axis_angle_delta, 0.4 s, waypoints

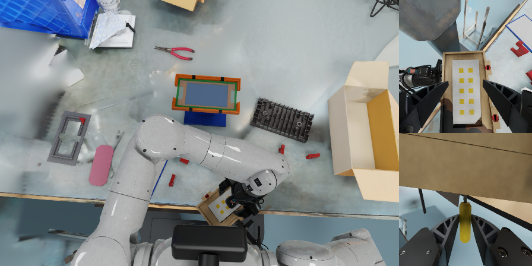R 118 -76 -67, 73 65 -22, 68 -72 13, 22. L 162 -80 89, -27 33 -90, 77 64 0, 81. Camera 99 18 1038, 31 2 -95, 5 -100 0

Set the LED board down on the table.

right position: 0.0 0.0 0.0; gripper: 0.0
left position: -0.8 1.0 -2.9; rotation: -0.66 0.25 0.71 0.9; gripper: 8.2
